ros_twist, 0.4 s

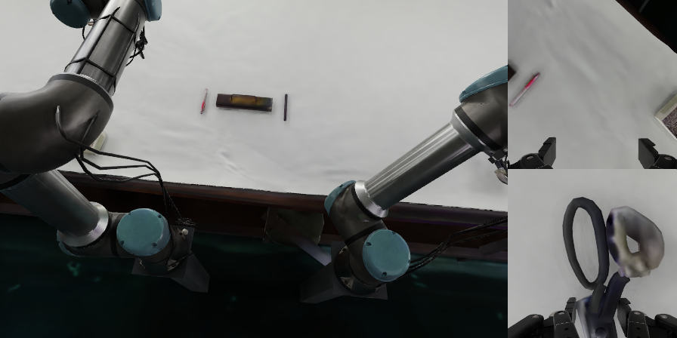R 433 -826 51, -1 0 -100, -53 85 1, 48. L 510 470 281, -1 0 -100, -67 74 1, 87. Camera -184 24 954, 47 2 -88, 9 -100 2

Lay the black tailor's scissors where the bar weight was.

right_twist: {linear: {x: -0.001, y: 0.001, z: 0.031}, angular: {x: 0.00, y: 0.00, z: 0.00}}
right_gripper: {position: 0.007}
left_twist: {linear: {x: 0.000, y: 0.000, z: 0.000}, angular: {x: 0.00, y: 0.00, z: 0.00}}
left_gripper: {position: 0.088}
